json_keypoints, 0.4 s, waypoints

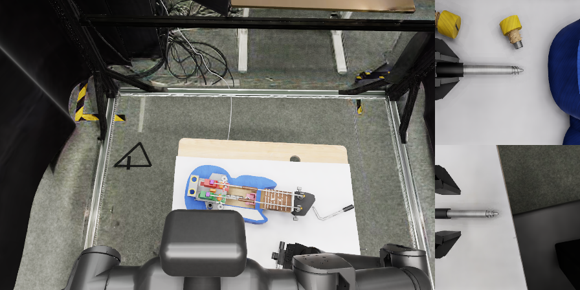R 83 -295 67, 3 -1 -100, 23 97 0, 50. L 61 54 18, 35 -6 -94, -18 -98 0, 20. Camera 59 -16 1364, 36 -1 -93, 3 -100 2
{"right": {"points": [78.9, -293.3, 187.4, 74.8, -328.8, 67.6, 90.9, -260.9, 67.3]}, "left": {"points": [19.7, 61.1, 130.8, 57.7, 33.9, 18.4, 64.9, 73.2, 18.5]}}

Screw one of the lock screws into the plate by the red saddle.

{"right": {"points": [78.9, -293.3, 187.3, 74.6, -329.3, 67.6, 91.0, -260.4, 67.2]}, "left": {"points": [109.7, 105.2, 248.0, 135.5, 81.6, 132.8, 145.8, 98.7, 133.3]}}
